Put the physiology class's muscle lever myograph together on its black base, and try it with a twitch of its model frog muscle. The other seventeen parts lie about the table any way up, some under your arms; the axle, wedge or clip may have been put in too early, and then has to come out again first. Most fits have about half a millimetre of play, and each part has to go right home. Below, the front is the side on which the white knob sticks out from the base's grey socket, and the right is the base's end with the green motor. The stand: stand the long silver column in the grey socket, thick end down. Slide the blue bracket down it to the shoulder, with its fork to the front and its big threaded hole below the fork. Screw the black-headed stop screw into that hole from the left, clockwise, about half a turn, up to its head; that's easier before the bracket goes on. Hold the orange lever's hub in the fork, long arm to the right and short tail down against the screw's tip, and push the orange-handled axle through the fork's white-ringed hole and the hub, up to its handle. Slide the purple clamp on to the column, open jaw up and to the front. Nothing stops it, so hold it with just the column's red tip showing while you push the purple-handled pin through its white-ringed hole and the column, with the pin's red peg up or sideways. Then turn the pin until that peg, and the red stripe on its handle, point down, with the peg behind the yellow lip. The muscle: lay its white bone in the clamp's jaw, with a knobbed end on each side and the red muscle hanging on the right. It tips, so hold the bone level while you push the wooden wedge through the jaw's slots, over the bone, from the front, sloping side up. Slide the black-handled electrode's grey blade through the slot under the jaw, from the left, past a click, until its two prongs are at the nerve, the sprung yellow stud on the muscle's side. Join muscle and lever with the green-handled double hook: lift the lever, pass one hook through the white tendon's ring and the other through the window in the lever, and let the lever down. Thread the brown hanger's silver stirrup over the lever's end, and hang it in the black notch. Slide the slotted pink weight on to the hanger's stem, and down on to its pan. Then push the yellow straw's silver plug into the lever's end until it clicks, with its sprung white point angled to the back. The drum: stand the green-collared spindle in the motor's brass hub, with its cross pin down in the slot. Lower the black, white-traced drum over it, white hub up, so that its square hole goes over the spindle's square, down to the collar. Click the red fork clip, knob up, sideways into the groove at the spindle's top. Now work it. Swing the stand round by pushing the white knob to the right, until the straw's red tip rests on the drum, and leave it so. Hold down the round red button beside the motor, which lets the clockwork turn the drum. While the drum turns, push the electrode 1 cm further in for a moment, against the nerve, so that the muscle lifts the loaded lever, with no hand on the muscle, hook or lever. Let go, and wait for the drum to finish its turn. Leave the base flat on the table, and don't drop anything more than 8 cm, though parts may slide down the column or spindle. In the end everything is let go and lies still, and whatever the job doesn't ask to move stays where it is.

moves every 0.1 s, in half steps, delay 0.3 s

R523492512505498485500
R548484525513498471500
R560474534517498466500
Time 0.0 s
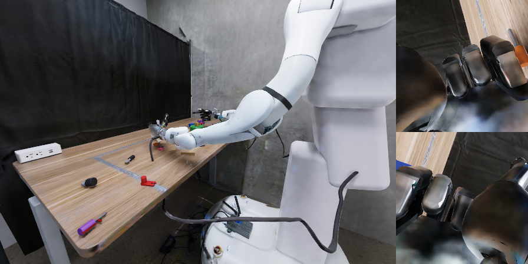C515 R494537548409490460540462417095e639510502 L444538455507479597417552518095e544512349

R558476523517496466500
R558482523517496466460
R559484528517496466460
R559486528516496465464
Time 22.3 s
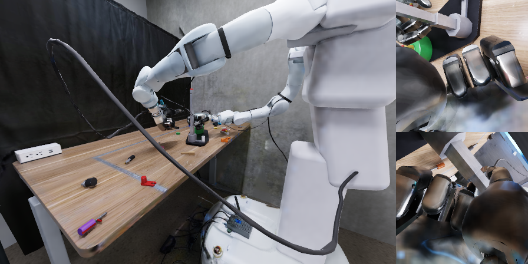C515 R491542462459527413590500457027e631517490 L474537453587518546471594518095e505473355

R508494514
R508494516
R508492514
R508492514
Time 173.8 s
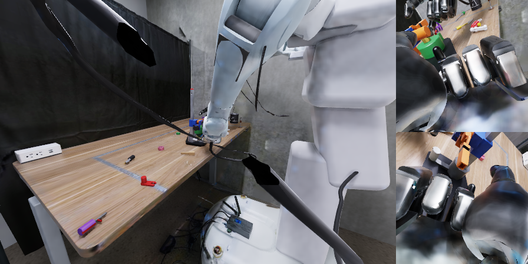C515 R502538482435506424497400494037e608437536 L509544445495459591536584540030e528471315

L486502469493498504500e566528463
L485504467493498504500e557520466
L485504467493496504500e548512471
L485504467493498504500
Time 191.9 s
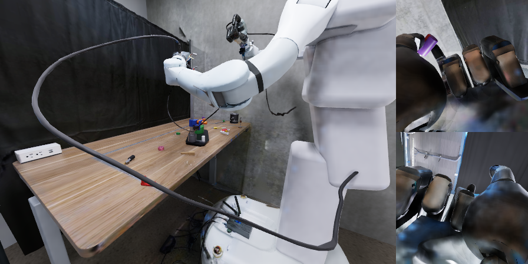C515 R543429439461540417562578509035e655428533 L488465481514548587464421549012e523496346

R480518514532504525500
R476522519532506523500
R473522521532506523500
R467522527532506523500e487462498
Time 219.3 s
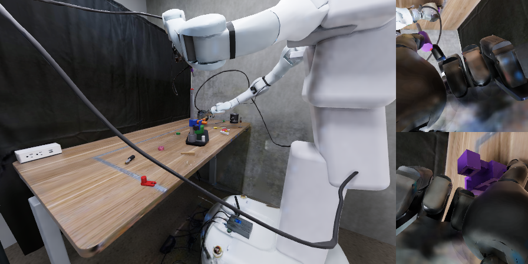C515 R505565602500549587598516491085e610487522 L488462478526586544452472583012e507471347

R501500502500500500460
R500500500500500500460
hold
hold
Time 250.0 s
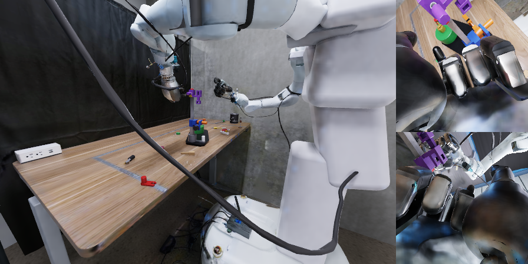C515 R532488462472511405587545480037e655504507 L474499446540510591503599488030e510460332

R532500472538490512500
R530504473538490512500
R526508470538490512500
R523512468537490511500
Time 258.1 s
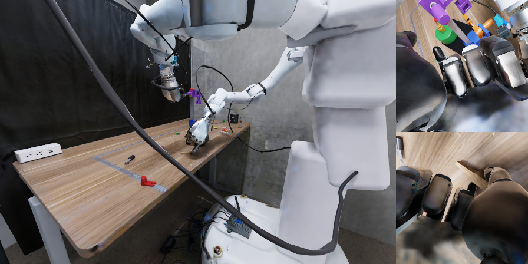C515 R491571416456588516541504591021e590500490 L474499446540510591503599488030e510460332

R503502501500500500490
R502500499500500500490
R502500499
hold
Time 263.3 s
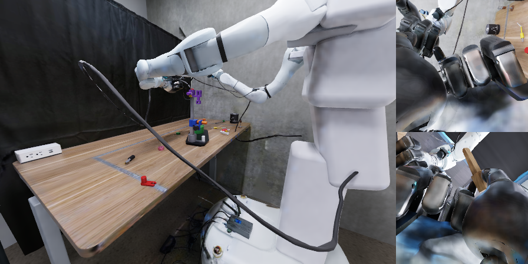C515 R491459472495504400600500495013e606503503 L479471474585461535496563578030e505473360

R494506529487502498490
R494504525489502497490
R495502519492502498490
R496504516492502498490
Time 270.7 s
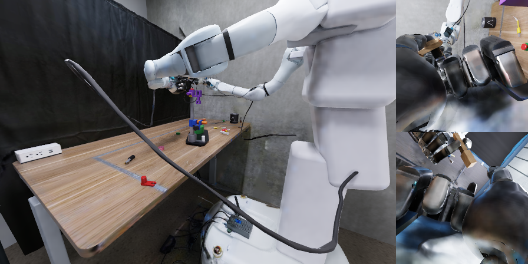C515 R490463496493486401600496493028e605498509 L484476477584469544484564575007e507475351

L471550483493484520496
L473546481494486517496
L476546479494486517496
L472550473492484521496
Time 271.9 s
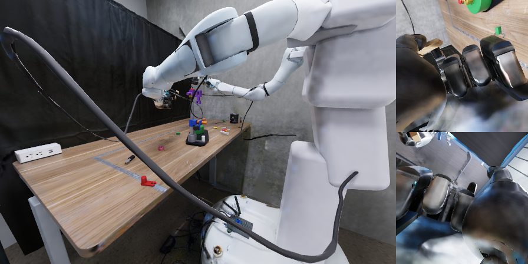C515 R490463496493486401600496493028e606498509 L466506462570511570438558553007e514475334

L484548458490492522496
L487546459491492520496
L491546459491494520496
L493548453490494522496
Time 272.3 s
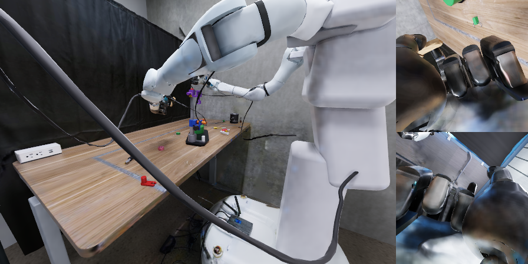C515 R490463496493486401600496493028e606498509 L461516454562527574425550544007e517473328

L492544456491494520496
L498546454491496520496
L499546452488498523496
L501544455488498519496
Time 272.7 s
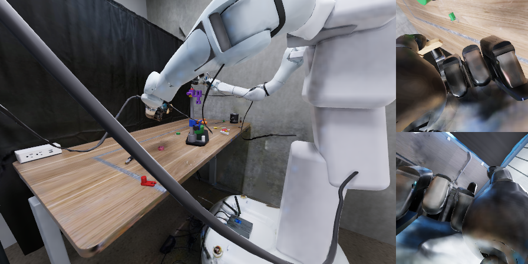C515 R490463496493486401600496493028e606498509 L458525445553541574417541537007e520471323

L504542456490500518496e520502479
L508546451490502522496e524502478
L502540452492500521496
L503538451489500521496
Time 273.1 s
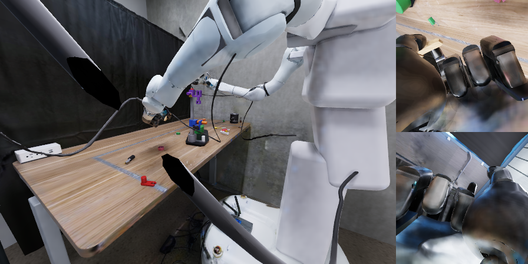C515 R490463496493486401600496493028e606498509 L458534436545555571411530533007e523469319

L511544449487504522496
L517542455488504519496
L521546457490506518496
L523548453489508521496e519500484
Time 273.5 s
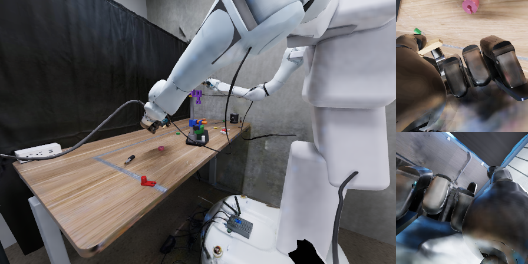C515 R490463496493486401600496493028e606498509 L458542425536567565407518533007e526468315

L523548453488508519496
L523544453489508516496
L525540457490510518496
L528544457489510516496
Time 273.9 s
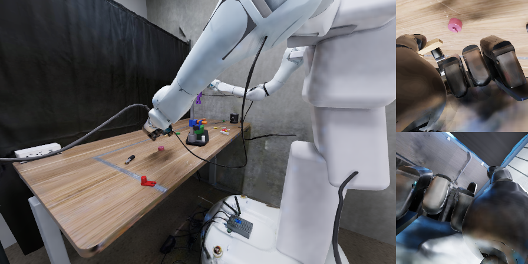C515 R490463496493486401600496493028e606498509 L463552416529577557407508537007e529467313

L521532473493506509496
L514528485498504504496
L510530489498502504496
L510534489e513530499
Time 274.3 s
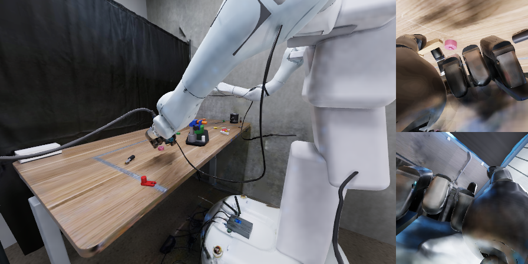C515 R490463496493486401600496493028e606498509 L467559409523584550409500542007e531467311

L508528493498502501496e516530500
L501518495
L495510496499500503496
L502512496
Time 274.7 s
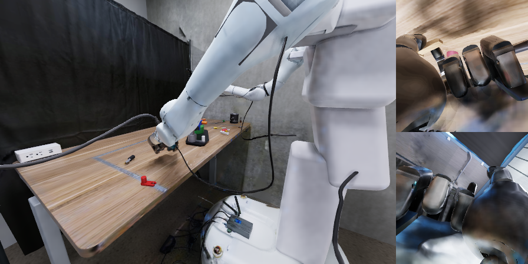C515 R490463496493486401600496493028e606498509 L470566407523585548410500544007e532470311

L503512498499500503496
L504514495
L504514495498502501496e514524501
L503510498e513520499
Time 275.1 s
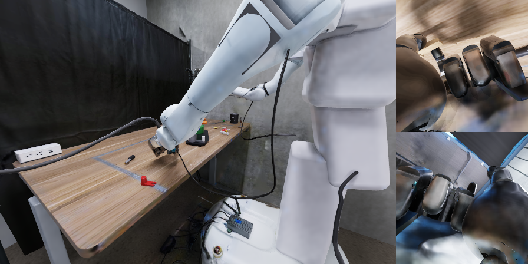C515 R490463496493486401600496493028e606498509 L469568406522586547410498544007e534473311

hold
L494494501
hold
hold
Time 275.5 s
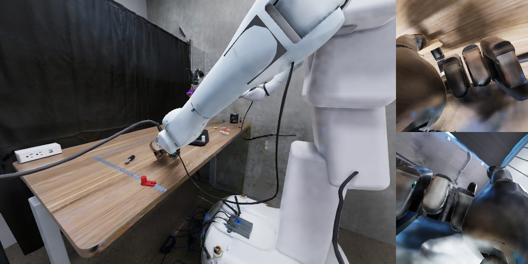C515 R490463496493486401600496493028e606498509 L470570406522586546411499545007e535475311

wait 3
L500502500
L500506500499496498496
L500510500
L503510501497496499496
L501508502
L504502502e509512499
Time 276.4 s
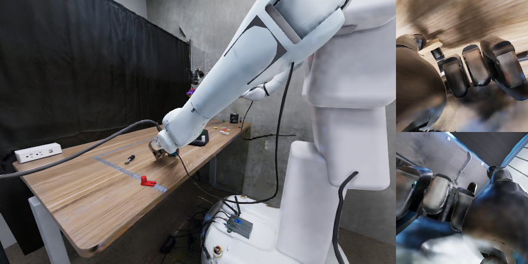C515 R490463496493486401600496493028e606498509 L469570406521586546410499543007e535475311

Le509512499
hold
hold
hold
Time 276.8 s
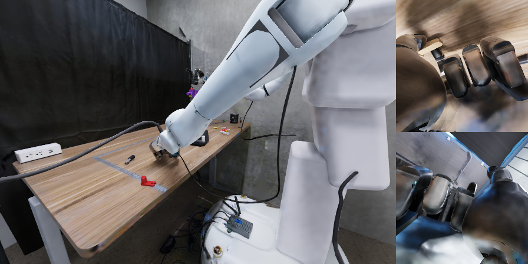C515 R490463496493486401600496493028e606498509 L470571406521586546409499542007e536476311

L500504500
L500506500
L502506499
hold
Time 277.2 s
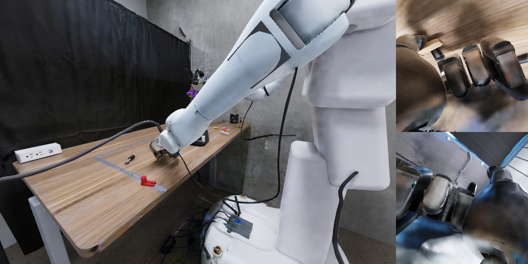C515 R490463496493486401600496493028e606498509 L469571406521586546409499542007e537477311

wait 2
L500504500
L500508500
L502506499
L502506496
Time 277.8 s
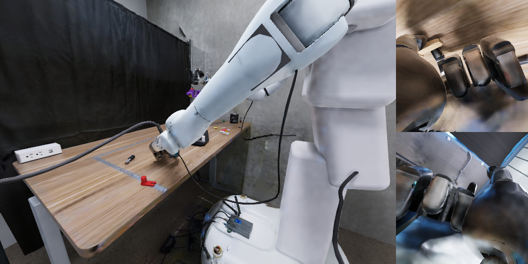C515 R490463496493486401600496493028e606498509 L469572406521586546409499542007e537477311

L502506496
L502506496
L502506496
L502506496
L503506498
L503506498
L502504496499500498524
L504504495499500498524
L505504497499500498517
L509506499
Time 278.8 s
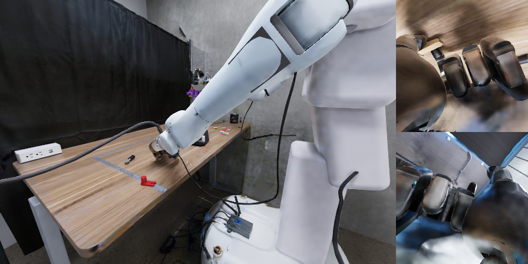C515 R490463496493486401600496493028e606498509 L469571406520586546409499542009e537478311

L508486493
L505464485
L496444486e505462481
L489438490e506462483
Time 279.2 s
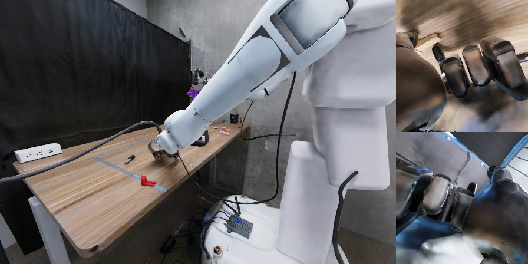C515 R490463496493486401600496493028e606498509 L469571405521586546409500542025e537476310

L495460496
L495480503
L503496505
L500496504
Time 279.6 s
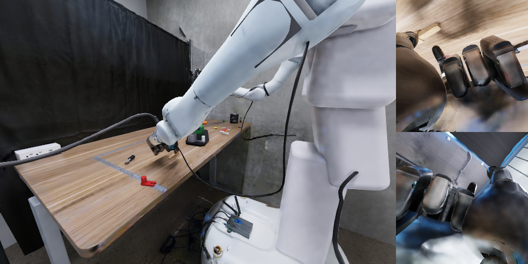C515 R490463496493486401600496493028e606498509 L468562402521587545409500542026e537470308

L500496504
L499496503
L499496503
hold
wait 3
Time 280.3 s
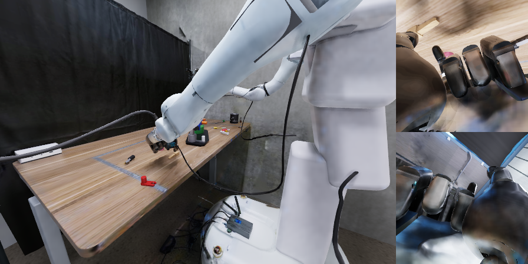C515 R490463496493486401600496493028e606498509 L468562402521586546409500542026e537469307

L530498510501510502500
L558498519504518502500
L574500523504522502500
L546504510503514501500e519520493
L546502514503514501500e525528492
L551496519502516503500
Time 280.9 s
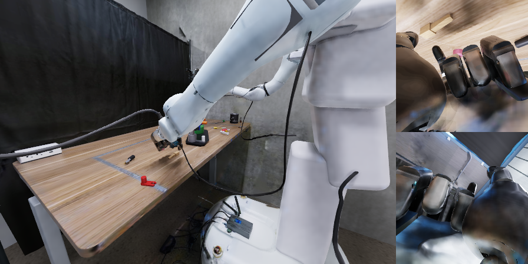C515 R490463496493486401600496493028e606498509 L478561406525586545415497552026e538470307

L563492527503520505500
L543496516504514502500e520522498
L544500518504514502500e524534497
L548498522503516505500
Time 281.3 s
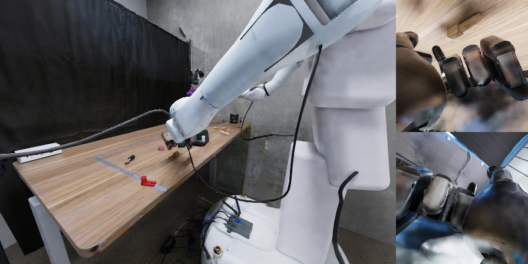C515 R490463496493486401600496493028e606498509 L487561410528586544421495561026e541472306

L562494530503522505500
L541496522502514503500e515524502
L542498524502514503500e520530502
L550496528504518507500
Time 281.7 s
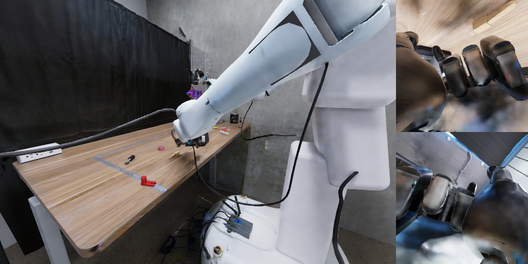C515 R490463496493486401600496493028e606498509 L498560414531585542429491570026e544477306

L564492536506522506500
L539494523504514502500
L542496524503516505500
L552498532502520508500e505522509
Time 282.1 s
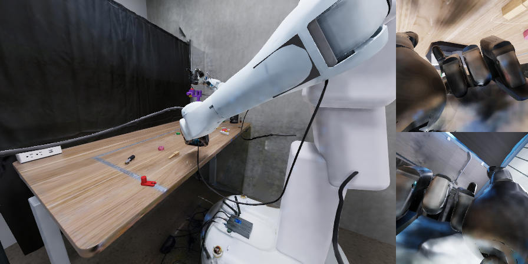C515 R490463496493486401600496493028e606498509 L508559420533585540439487578026e546481307

L567494541504524507500e505526513
L564494541503524510500
L562494542504524511500
L559496539503522510500
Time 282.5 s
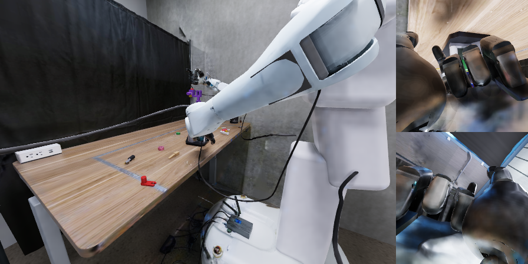C515 R490463496493486401600496493028e606498509 L517559425534586537449484585026e546484309

L559498539502524511500
L561498543503526512500
L553494538503522510500
L550496540503522512500
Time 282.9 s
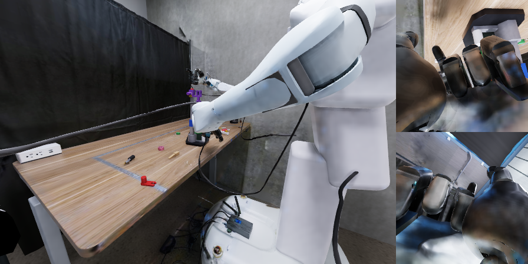C515 R490463496493486401600496493028e606498509 L529558433533588533465479591026e545488312

L553500545503526517500
L546496538503522512500
L544498539503522512500
L546502545501526518500
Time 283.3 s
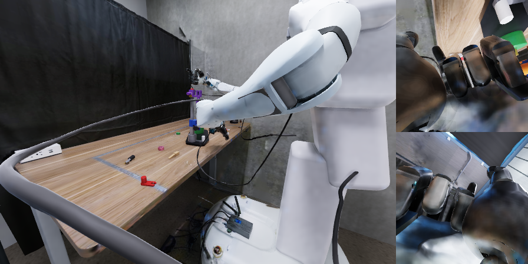C515 R490463496493486401600496493028e606498509 L539558441529591530483474595026e544493317

L538498536503518512500
L532498537502520515500
L537504546501526521500e474518550
L542498561504528523500
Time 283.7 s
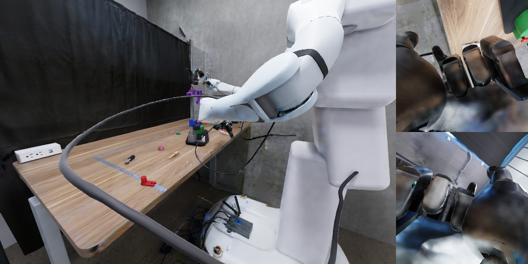C515 R490463496493486401600496493028e606498509 L547557449525593528499472596026e541499325

L538502559504528526500
L532504558502528527500
L527502561503528528500
L518502561503526528500
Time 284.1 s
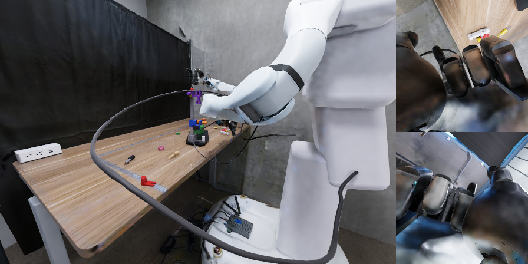C515 R490463496493486401600496493028e606498509 L553558459514596525521472594026e537503336

L514504562503524528500
L506504564501522529500
L502504566501522529500
L497502569502522531500
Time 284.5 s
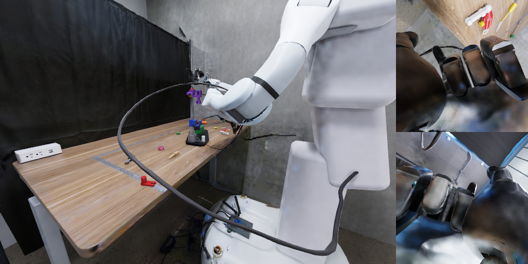C515 R490463496493486401600496493028e606498509 L557559471499596527543476587026e532506351

L493500570503520533500
L492498568504518530500
L490498557502514527500e475472567
L490500546501512521500e476472554
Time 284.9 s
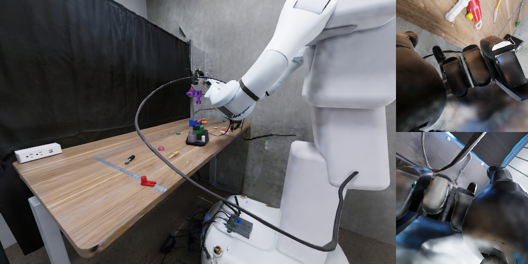C515 R490463496493486401600496493028e606498509 L556558486481593530559486580026e528504368

L488502538501510518500
L491502528501506513500
L493500523500504512500
L492502519501504509500
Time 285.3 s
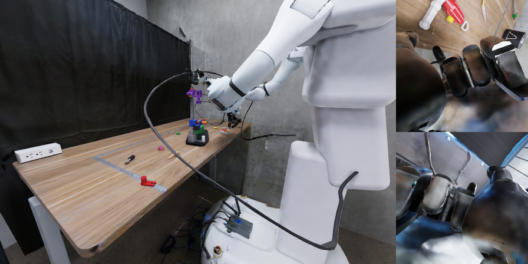C515 R490463496493486401600496493028e606498509 L554557496470589535567494574026e525500379

L492502514500504507500
L494502513500502507500
L495500515500502507500
L494502513500502507500
